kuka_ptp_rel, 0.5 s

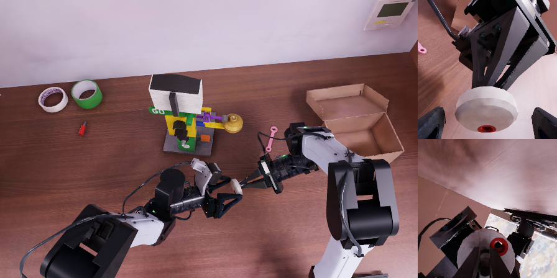R joints -1 109 64 -62 -62 47, 282 -103 110, -12 89 -45, -87 -31 -37, 9. L joints -35 103 32 52 41 -13, 271 -69 113, 21 -95 -24, -85 -30 43, 67. Camera -1 1 919, 47 -3 -88, -9 -100 -2

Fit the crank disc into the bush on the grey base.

R: PTP_REL {A1 0.00, A2 0.00, A3 0.01, A4 0.00, A5 0.05, A6 0.00}
R: GRIP(0.0)
L: PTP_REL {A1 -0.28, A2 0.26, A3 0.28, A4 0.05, A5 -0.29, A6 -0.14}
L: GRIP(67.6)
